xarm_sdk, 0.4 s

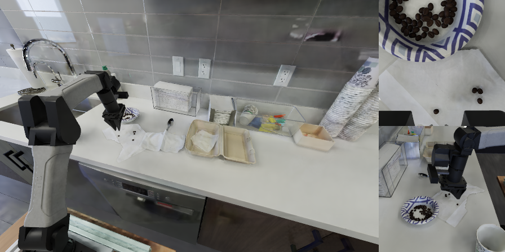R 423 124 53, 18 5 -98, 28 -96 0, 16. Camera 22 -369 482, 76 22 -61, 30 -95 3
arm.set_servo_cartesian([422.7, 123.8, 53.2, 179.8, -10.9, 16.5])
arm.set_gripper_position(179)

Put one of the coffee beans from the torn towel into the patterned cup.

arm.set_servo_cartesian([422.9, 126.4, 43.8, 179.9, -9.7, 16.4])
arm.set_gripper_position(183)
